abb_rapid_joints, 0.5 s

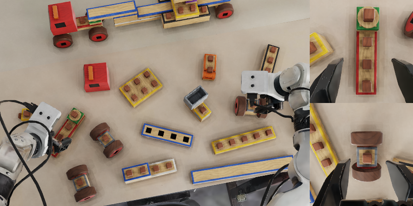R joints -77 -64 71 51 24 -2 81, 333 -258 73, 4 26 -97, 98 -18 -1, 46. L joints -85 87 -95 -1 -79 34 -21, 306 227 48, 39 -31 -87, -60 -80 1, 60. Camera 70 17 929, 31 -3 -95, -10 -100 0
T_ROB_R: MoveAbsJ [-76.7,-64.3,71.4,50.7,24.2,-2.4,80.6], vmax, fine, tool0;
T_ROB_R: g_MoveTo 46.3;
T_ROB_L: MoveAbsJ [-84.8,86.7,-94.8,-1.4,-79.3,34.3,-20.8], vmax, fine, tool0;
T_ROB_L: g_MoveTo 59.6;

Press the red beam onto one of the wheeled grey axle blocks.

T_ROB_R: g_MoveTo 47.2;
T_ROB_L: MoveAbsJ [-79.0,81.5,-96.2,2.3,-78.4,27.5,-17.1], vmax, fine, tool0;
T_ROB_L: g_MoveTo 55.3;
